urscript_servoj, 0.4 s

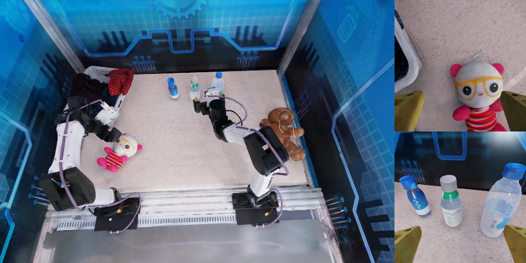R joints 27 101 50 36 14 4, 461 -116 159, 94 21 -26, 21 -98 -1, 92. L joints 14 80 69 -59 21 51, 308 318 169, 37 -27 -89, -64 -76 -4, 84. Camera -144 -49 978, 46 -1 -89, -5 -100 -1
servoj([0.4625, 1.7569, 0.8678, 0.6241, 0.2436, 0.0768]) # right
rq_move(2) # right
servoj([0.2436, 1.4046, 1.2025, -1.0372, 0.3620, 0.8842]) # left
rq_move(24) # left

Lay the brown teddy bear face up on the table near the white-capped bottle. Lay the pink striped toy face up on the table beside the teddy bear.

servoj([0.3875, 1.4404, 0.8110, 0.1284, 0.1841, 0.1540]) # right
rq_move(15) # right
servoj([0.3501, 1.4421, 1.2571, -1.2859, 0.3173, 1.2220]) # left
rq_move(22) # left
